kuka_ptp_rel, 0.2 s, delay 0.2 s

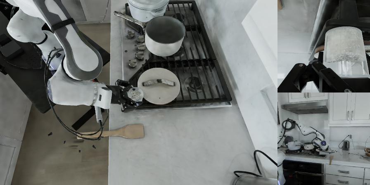R joints 29 14 -37 -122 84 126 -123, 648 76 88, 45 69 -56, -84 55 0, 62. Camera 846 -145 705, -30 34 -89, 75 67 0

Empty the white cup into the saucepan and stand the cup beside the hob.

PTP_REL {A1 -0.02, A2 -0.06, A3 0.10, A4 -0.05, A5 0.01, A6 0.19, A7 0.01}
GRIP(22.1)
